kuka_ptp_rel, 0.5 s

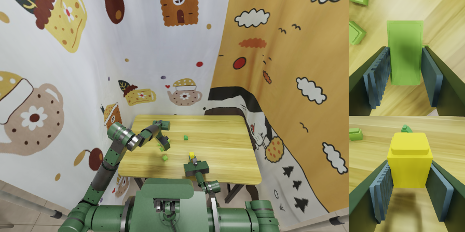R joints 95 -96 -115 -127 -16 69 10, 424 -124 66, 90 16 -41, 17 -98 0, 31. L joints -59 121 77 -91 151 47 41, 481 82 112, 7 -9 -99, -77 -63 0, 31. Camera -117 -39 1094, 68 4 -73, 3 -100 -3

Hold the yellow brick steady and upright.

R: PTP_REL {A1 9.63, A2 0.46, A3 -7.66, A4 8.97, A5 21.58, A6 -2.02, A7 -9.30}
R: GRIP(0.0)
L: PTP_REL {A1 -5.91, A2 -1.95, A3 -4.13, A4 -12.04, A5 -1.28, A6 -6.95, A7 -2.68}
L: GRIP(0.0)
